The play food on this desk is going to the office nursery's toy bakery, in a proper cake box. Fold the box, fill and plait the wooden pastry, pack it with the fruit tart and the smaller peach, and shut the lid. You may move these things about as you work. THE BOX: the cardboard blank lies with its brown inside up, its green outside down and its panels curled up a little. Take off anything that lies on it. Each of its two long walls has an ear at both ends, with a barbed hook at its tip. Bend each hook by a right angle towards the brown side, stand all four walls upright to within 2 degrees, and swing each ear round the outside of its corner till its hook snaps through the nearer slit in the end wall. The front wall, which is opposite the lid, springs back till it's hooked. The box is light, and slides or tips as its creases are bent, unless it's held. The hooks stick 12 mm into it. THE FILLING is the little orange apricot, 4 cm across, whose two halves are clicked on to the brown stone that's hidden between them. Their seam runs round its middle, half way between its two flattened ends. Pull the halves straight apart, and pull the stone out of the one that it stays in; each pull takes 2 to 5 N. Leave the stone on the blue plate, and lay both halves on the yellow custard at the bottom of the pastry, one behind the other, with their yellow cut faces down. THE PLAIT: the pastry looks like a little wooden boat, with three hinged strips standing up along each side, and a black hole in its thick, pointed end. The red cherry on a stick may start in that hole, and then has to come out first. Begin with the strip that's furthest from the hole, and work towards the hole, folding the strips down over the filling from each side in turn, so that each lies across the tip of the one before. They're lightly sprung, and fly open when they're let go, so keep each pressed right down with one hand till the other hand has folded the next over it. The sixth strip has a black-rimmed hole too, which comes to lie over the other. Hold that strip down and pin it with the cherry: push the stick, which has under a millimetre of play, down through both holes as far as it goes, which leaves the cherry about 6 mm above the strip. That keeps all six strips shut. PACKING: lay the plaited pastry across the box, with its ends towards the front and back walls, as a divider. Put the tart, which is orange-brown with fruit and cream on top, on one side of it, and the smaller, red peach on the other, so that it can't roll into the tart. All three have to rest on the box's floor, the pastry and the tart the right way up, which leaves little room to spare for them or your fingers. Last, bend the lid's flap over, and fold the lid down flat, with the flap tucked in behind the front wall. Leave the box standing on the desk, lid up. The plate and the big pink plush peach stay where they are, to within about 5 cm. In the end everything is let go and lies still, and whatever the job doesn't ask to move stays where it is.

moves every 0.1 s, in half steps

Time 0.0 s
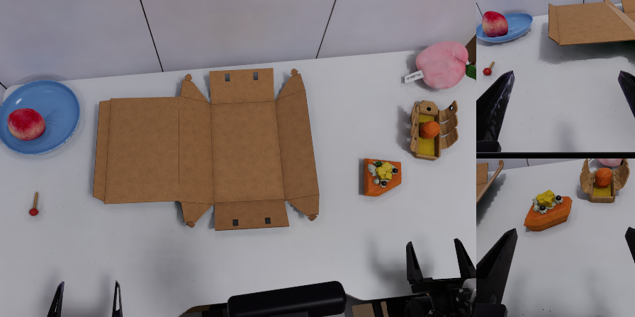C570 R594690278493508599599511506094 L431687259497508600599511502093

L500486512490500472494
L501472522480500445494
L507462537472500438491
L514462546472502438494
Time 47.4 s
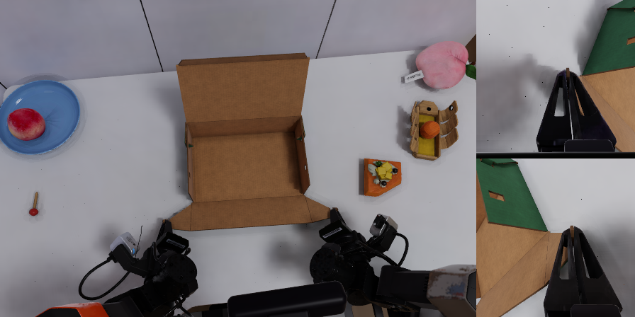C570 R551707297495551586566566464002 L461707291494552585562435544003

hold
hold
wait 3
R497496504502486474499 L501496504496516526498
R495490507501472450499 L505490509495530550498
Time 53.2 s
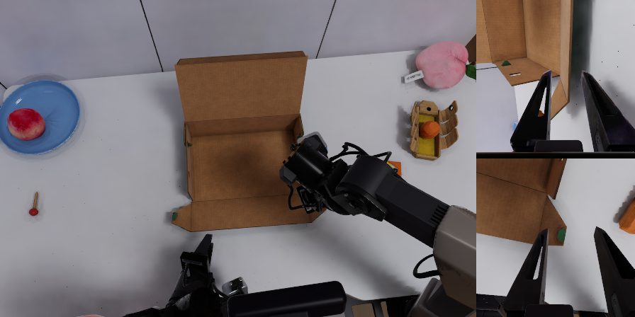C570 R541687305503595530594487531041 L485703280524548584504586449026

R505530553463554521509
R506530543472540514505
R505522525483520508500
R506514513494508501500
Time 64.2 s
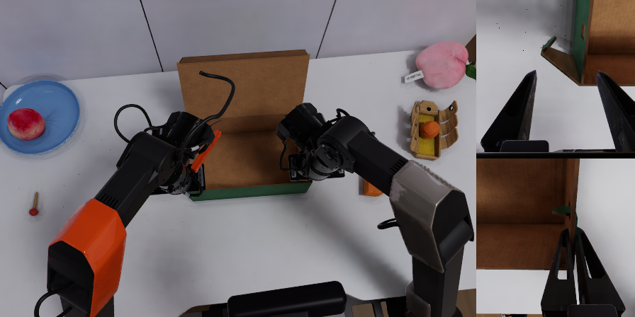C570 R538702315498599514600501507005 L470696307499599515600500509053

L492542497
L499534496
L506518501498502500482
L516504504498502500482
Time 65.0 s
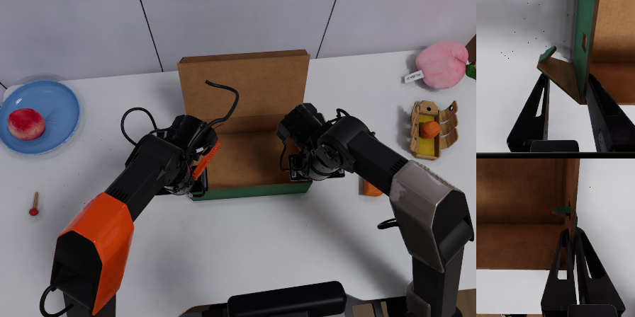C570 R538702315499599514600500507005 L471701308498599514600501509028

L508502515500500500492
L506502513500500500491
L507502511500500500494
L509502509500500500489
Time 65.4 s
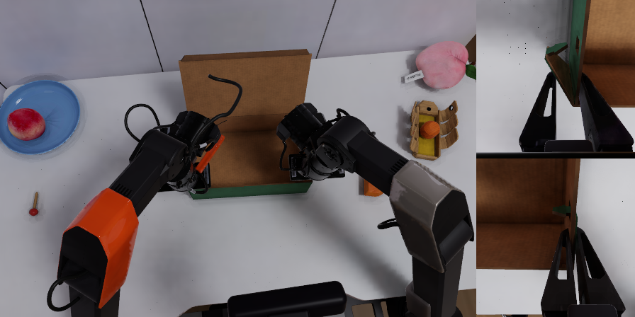C570 R538702315499599514600500506005 L473701309499599513600500508017

L509502507502500500492
L505502505502500500485
L501502504502500500488
L497502504502498500495
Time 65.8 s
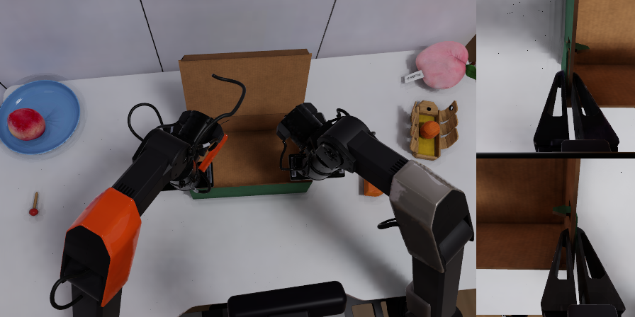C570 R538702315499599514600500506005 L474701310499599513600500508005

L497502504502498500495
L497500504502498500495
L497500504
L497500504
L497500504
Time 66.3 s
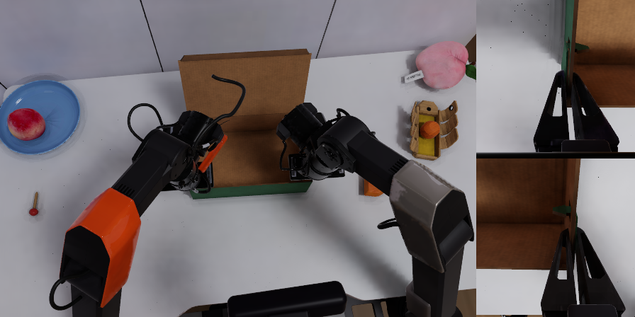C570 R538702315499599515600500507005 L474701310499599514600500508005

L497500504
L497500504
L497500504
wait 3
R502500498498500500516 L500500502500500500515
R502500498498500500516 L500500502500500500515
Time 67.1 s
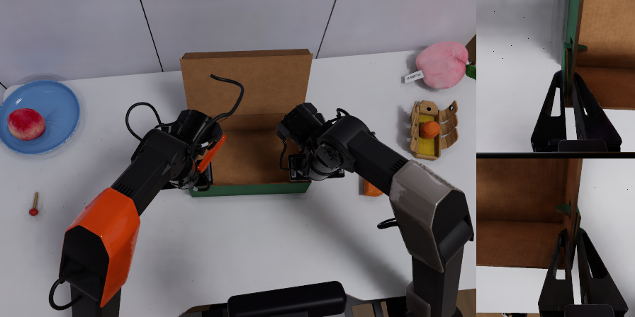C570 R538702314498599513600501507013 L473701311498599516600500510013

R502500502500500498513 L503502492496502499512
R499500506 L508502489496504499500
R499500506 L507500491
R499500504 L505500493
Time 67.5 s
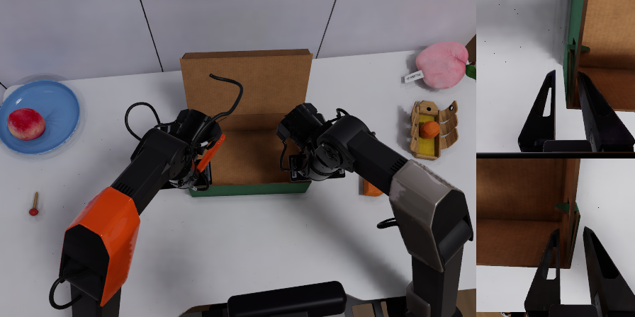C570 R538702314499599513600500507020 L473701311498599515600500510020

L503500494
R500464502 L502464498
R500428502 L502428498
R497426506505500505500 L505422507507502495500
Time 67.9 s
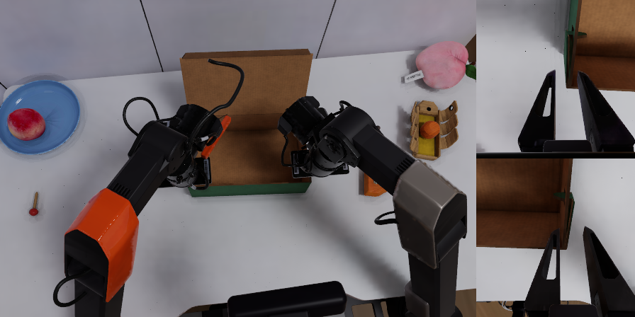C570 R538694315499599513600500507020 L473694310498599514600501509020

R495446505509500507500 L505440509511500493500
R537464523506482501500 L493456479496500473511
R574468545504464499500 L482458453481504451511
R601472561504464499506 L465450445482500441516
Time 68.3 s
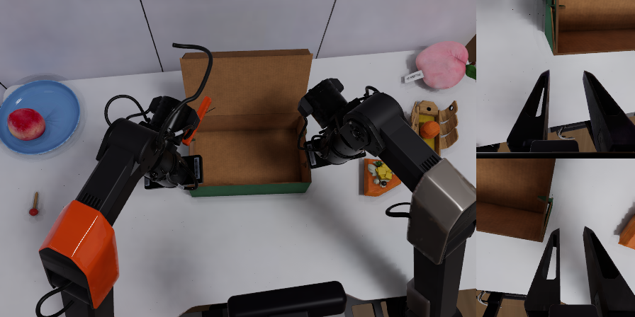C570 R546687320496599516596500527021 L474685304523597507597477506032

R606478561505466497506 L463450444488498440511
R607488559507466495506 L466456443496498439516
R606494561507464495500 L466458443502496440511
R606502561507464495505 L470468453505494452511
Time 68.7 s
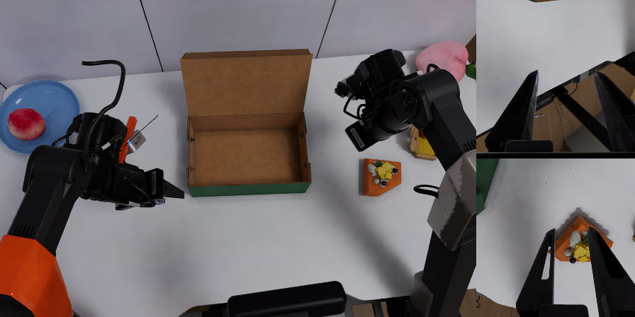C570 R565685331494598519583494555028 L469676294562579504578438506051

R606508561507464495500 L477478464505494464506
R604520561507464495506 L486492482504496482500
R606524563509466493500 L491500493
R604532561509466491505 L496500499
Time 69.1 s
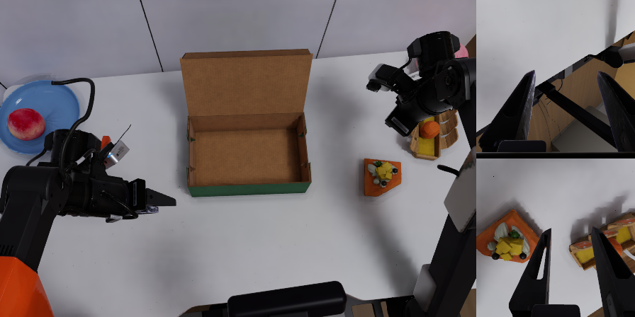C570 R584688343493597523562486577034 L467674290570571506570429507055

R603536559509466491500
R601542557508466489505
R601548557508466489500
R597554558508466489505
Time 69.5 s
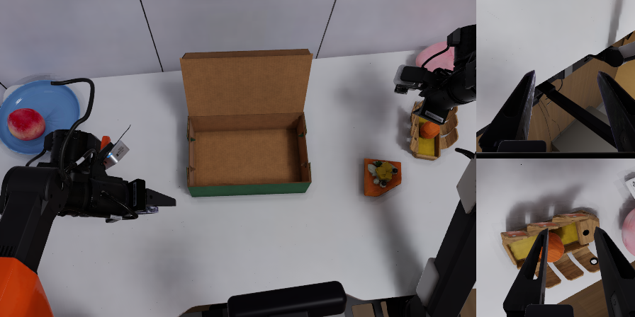C570 R602694354494596528536476590040 L467674290571571507570429507055

R597560556508466487500
R579554543506476489500
R558548530503484492500
R530528516500492498500
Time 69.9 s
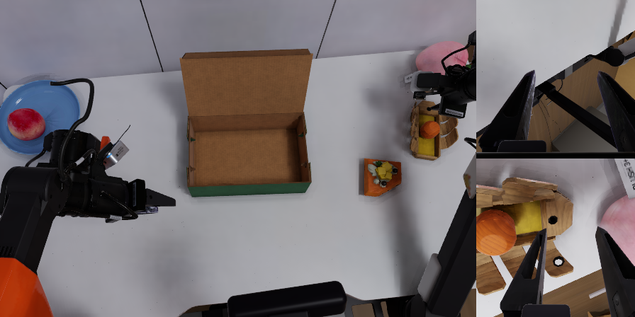C570 R615703361495595531518470594042 L467674290570571507570429507055

R511512508
hold
hold
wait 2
R501520494498500500500
